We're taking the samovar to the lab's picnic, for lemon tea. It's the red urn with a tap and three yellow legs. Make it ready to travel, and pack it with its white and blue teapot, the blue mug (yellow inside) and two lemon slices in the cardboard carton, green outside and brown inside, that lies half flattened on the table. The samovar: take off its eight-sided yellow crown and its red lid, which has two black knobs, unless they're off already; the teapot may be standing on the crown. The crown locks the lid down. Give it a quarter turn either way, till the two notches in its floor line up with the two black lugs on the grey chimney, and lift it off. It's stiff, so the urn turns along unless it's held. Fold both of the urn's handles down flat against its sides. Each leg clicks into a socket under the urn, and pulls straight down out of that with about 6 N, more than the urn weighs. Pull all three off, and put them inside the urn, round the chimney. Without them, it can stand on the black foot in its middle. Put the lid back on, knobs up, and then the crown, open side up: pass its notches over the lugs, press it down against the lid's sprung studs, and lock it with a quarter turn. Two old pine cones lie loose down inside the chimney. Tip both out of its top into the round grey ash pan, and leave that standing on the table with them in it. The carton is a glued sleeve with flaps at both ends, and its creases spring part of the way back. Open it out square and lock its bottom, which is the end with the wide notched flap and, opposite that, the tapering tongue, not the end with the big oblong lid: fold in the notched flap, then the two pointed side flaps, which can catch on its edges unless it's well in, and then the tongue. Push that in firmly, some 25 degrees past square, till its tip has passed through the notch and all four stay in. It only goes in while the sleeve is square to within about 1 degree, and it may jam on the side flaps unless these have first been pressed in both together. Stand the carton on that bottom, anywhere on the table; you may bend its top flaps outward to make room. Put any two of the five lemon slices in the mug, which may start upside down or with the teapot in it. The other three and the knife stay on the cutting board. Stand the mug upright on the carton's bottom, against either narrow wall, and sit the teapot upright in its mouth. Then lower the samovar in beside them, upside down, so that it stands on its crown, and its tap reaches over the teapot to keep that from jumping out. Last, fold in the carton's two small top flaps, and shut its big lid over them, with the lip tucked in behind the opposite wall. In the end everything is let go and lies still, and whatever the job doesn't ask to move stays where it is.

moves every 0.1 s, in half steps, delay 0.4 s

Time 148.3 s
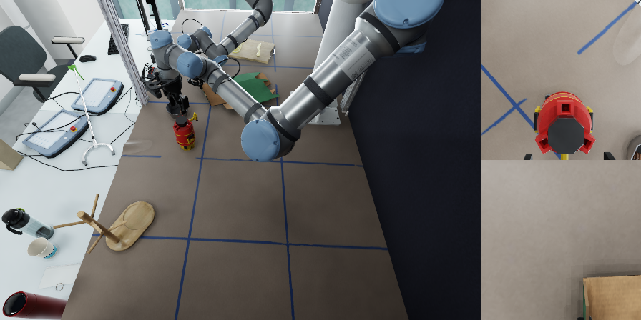C555 R443746561516598507590483539004 L436689450500600500426500568070

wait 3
L521500519502504500500
L542500538506506502500
L583502575510514504500
L618504603514518505500
L645504628516524507500
L662504641518526509500
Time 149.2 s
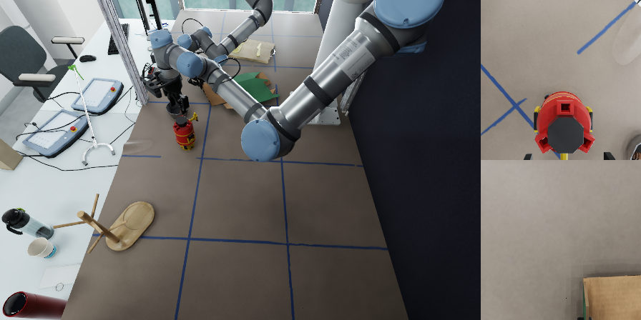C555 R443746562516598507590483539004 L436689451499600500427500568070

L670502647520528509500
L674502651520528511500
L676508651520528511500
L676512651518528511500
L672532649518528511518
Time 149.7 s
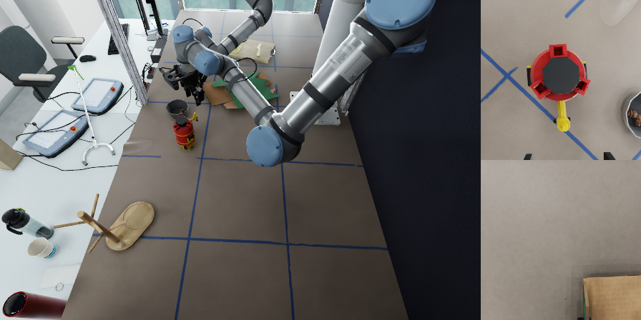C555 R443746562516598507590482539004 L453689466497600507434492575070

L670552647516526511518
L662580639514522511518
L654604634512520509518
R502492500496500508496 L645624626512516509507
R504482502493500514496 L641638620510516508500
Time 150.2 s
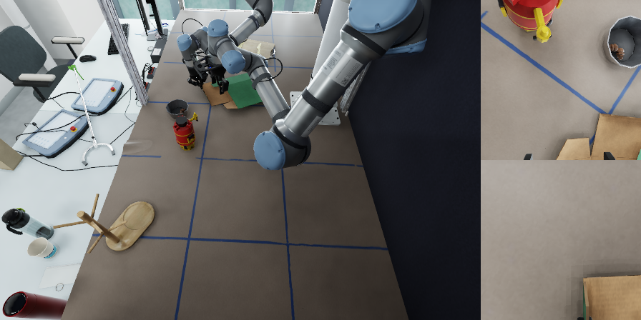C555 R443746562516598507590483539004 L479690489493598518447481582070

R502470508489500524496 L637650616510514508500
R501462516485502533496 L635656615508514508500
R481468535487504529496 L622646603508512506500
R464476554491506520496 L612634593506510506500
R460486556494506512496 L587604572506508504500
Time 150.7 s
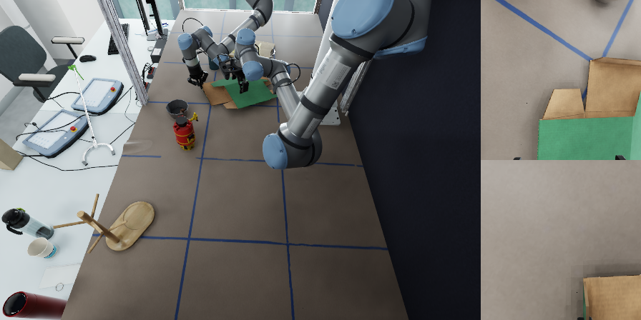C555 R443745561513599506591486539004 L501705510490596526457472586087

R456492556498506506496 L568580555504506504500
R470498539 L543552534
R481502527 L527532521
R491504518 L514520509
R494502510 L508512504
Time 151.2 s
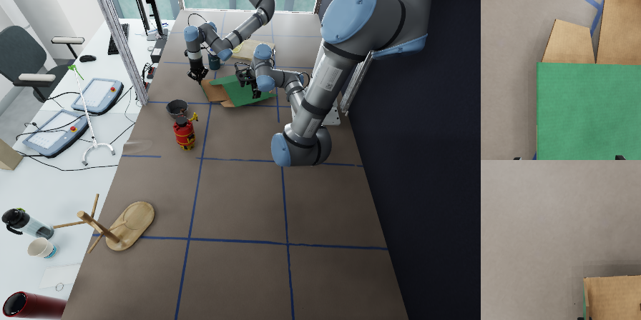C555 R440740566501600500592499538004 L519725525488594531464467587087

R498502506 L504508502
L502506500
L502504500
hold
hold
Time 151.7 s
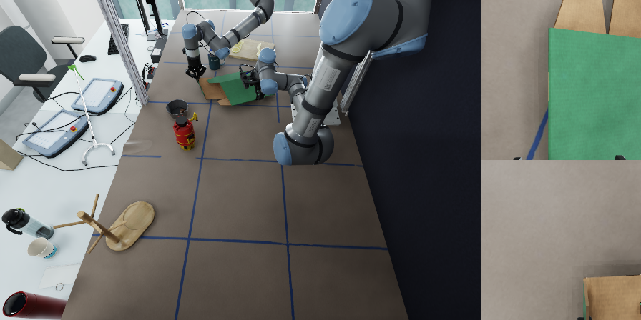C555 R437740570500600500593500537004 L523730528488594532465466587087

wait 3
L494512508
L491524516
L485542529
L482554539
L482560543
L482562543
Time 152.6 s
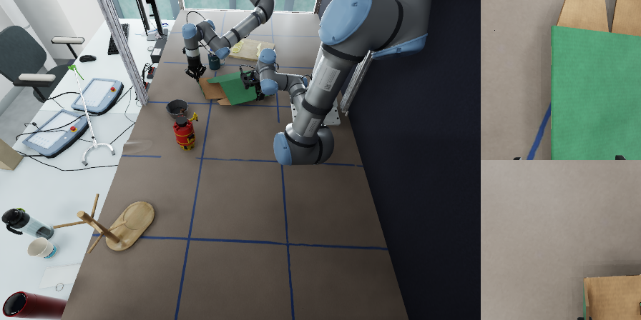C555 R437740570500600500593500537004 L523731528488594532465466587087

L484556539
L483550535
L489536526
L493522518
L493512518
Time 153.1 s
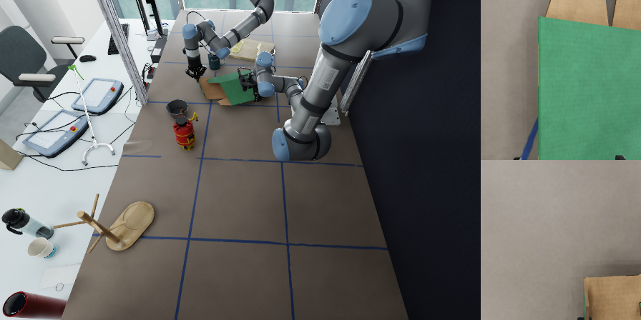C555 R437740570500600500593500537004 L520739534488594531465466587087

L491504520
L491488524
L489474528
L487458529
L485446529
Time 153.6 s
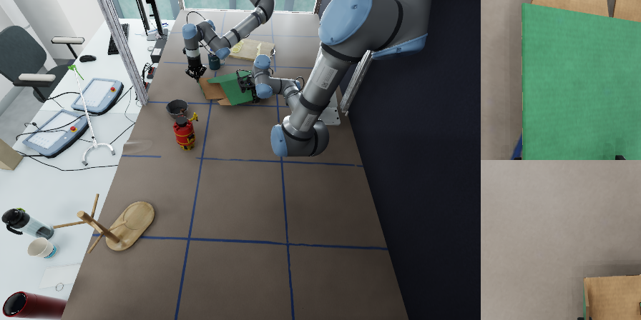C555 R437740570500600500593500537004 L519744537488594531465466587087

L483434535
L482424541
L478422551
L474420559
L471426567
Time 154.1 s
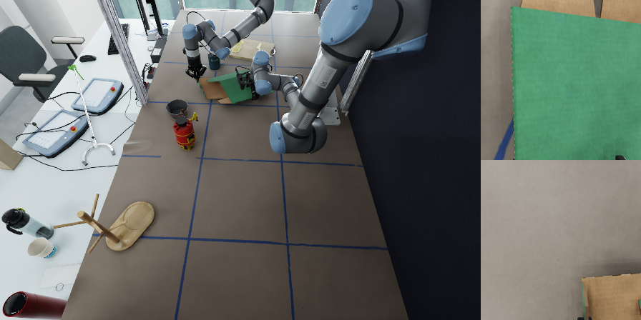C555 R437741570500600500593500537004 L518741541488594531465467587088

L469430573
L465444581
L463454586
L465472579
L469488571
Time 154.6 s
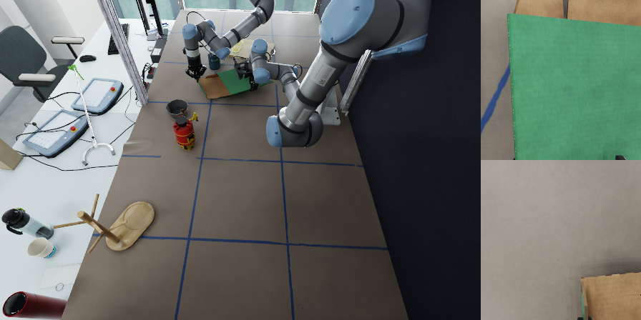C555 R437741570500600500593500537004 L515730549488594531465466587088

L476504551
L483516533
L491514518
L494512510
L496506504
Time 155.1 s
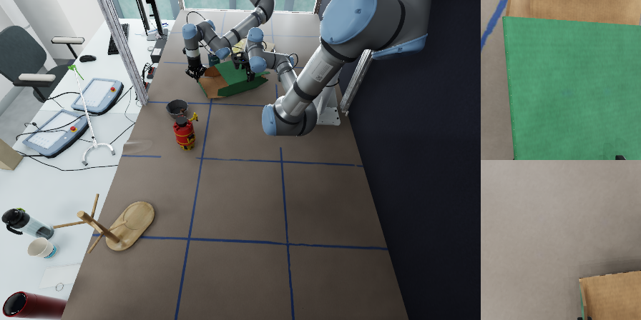C555 R437740570500600500593500537004 L510724561488594531465466587088

L498502502
hold
hold
hold
hold
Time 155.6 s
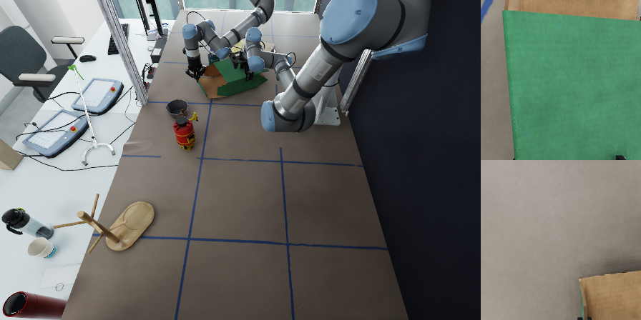C555 R437740570500600500593500537004 L509726564488594531465466587088

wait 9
L498502500
L498504500
L498506500
L500506500
L500506500
L500504500
L500504500
L500504500
L502504498
L502504498
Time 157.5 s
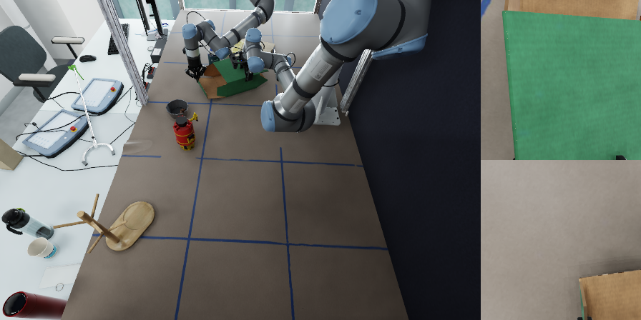C555 R437740570500600500593500537004 L508727564488594532465466587088

L502504498
R500500500500500500526 L502506498
R500500500500500500526 L502506498
R500500500500500500526 L502506498
R500500500500500500526 L502506498
R500500500500500500522 L502506498
R500500500500500500506 L502506498
L502506498
L502508498
